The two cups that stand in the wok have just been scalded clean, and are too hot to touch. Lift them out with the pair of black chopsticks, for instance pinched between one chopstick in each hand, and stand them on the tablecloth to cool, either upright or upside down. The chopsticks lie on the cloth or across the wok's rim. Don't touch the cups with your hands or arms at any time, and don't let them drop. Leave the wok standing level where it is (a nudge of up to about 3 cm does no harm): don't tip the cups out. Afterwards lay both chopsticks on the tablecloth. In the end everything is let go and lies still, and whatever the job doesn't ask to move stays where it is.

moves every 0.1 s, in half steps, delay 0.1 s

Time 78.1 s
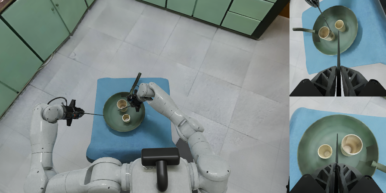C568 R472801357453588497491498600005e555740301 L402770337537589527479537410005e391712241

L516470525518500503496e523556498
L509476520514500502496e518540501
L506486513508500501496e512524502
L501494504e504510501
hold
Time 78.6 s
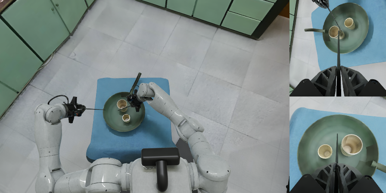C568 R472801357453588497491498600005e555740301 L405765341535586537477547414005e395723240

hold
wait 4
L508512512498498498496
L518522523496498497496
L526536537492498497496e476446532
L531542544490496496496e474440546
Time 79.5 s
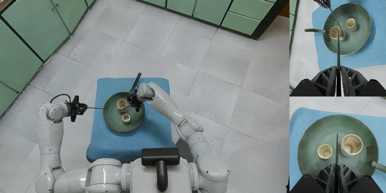C568 R472801357453588497491498600005e555740301 L408767345536585537479546414005e395723243

L523548534488496498496
L528546539490498496496
L532544548492498497496
L534540548493498495496
L534536548493496495496e524528561
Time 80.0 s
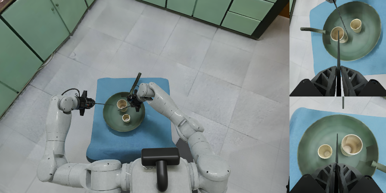C568 R472801357453588497491498600005e555740301 L416779356538587531483539410005e395722256

L532540548491496494496e526520561
L531540546490496496496
L533540546492496497496
L532542548493496495496
L531542544491496494496
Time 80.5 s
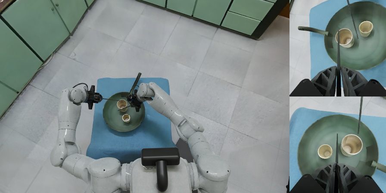C568 R472801357453588497491498600005e555740301 L424789368540588526487533407005e403729271

L527538541492496497496e533500558
L524532537494498497496e528492551
L519528530494498497496
L514522525494498497496
L511518520
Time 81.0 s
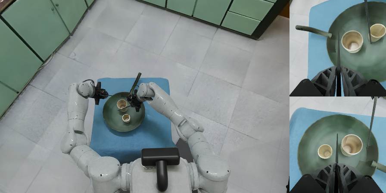C568 R472801357453588497491498600005e555740301 L431798377543588521490528404005e412730284

L506510511
L505508509498498500496
L505510509
L507510509
L503510509498500500496e505488517
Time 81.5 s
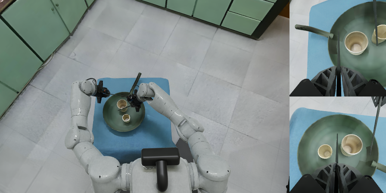C568 R472801357453588497491498600005e555740301 L433801380543588520491526404005e416730289

L503508509e505486517
L501508508498498500496
L505508507
L503506505
hold
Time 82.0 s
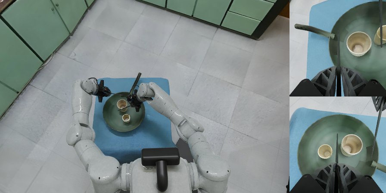C568 R472801357453588497491498600005e554740301 L434802381544588520492525404005e418729292

hold
hold
R499520504 L498520498
R499538508 L499538496
R501560504 L499560492
R502572500496500499496 L497570491
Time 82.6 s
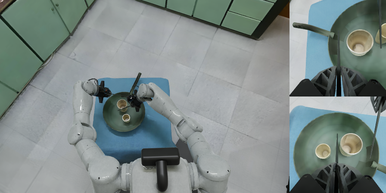C568 R471805358453588498491497600005e552740301 L434807382544588520492526404005e420729293

R503554496 L497548493
R502540502 L497536491496500501496
R498540512 L498538489
R501528518 L501530482
R503508521 L498514477
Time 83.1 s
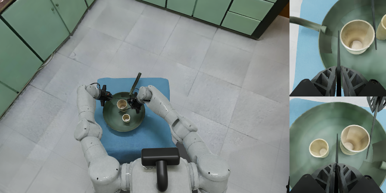C568 R471818360453588496490499599005e545738301 L434820379543588518491524403005e425731296

R502496525 L500506478
R504494525 L500508478
R506490525 L499508480
R506488523 L499506482
R502476523 L499494484
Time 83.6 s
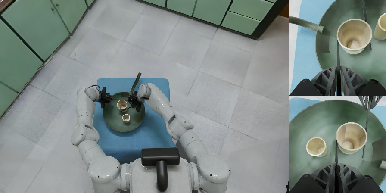C568 R471819361454588494489501599005e541733303 L434819377544588521493526404005e421733291

R503466521 L499486484
R503466521506504503495 L498484486
R501472518 L499492482
R501482516 L499502480
R501490516 L499508482
